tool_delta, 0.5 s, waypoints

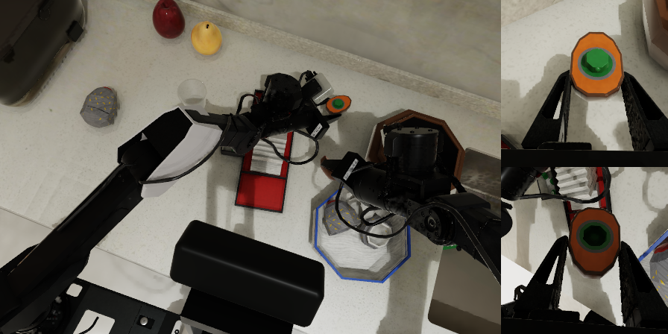R 154 623 170, -44 79 43, 70 60 -37, 40. L 185 722 344, 84 41 36, 45 -13 -88, 40. Camera 781, 1 96 28, 100 -1 0

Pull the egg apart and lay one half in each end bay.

R448498571470542455497 L476468480546471463496
